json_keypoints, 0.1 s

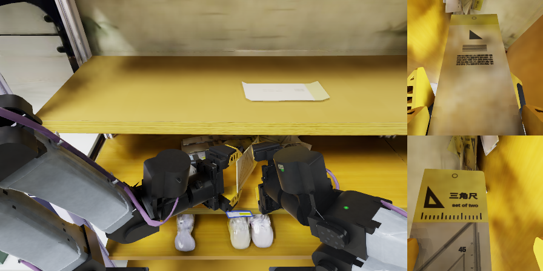R 222 -122 91, 86 24 -45, -44 -13 -89, 93. L 189 -62 124, 56 -81 -18, 38 6 92, 73. Camera -155 6 526, 76 1 -65, 0 -100 -1
{"right": {"points": [118.9, -150.8, 145.5, 246.3, -114.2, 141.2, 197.1, -129.0, 40.6]}, "left": {"points": [122.1, 34.6, 145.8, 207.3, -59.5, 167.1, 171.7, -65.1, 81.2]}}

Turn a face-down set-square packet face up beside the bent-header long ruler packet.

{"right": {"points": [123.0, -145.3, 154.0, 252.8, -118.5, 159.3, 209.0, -124.4, 55.3]}, "left": {"points": [121.7, 33.7, 143.1, 205.4, -61.0, 160.4, 171.9, -65.3, 80.1]}}
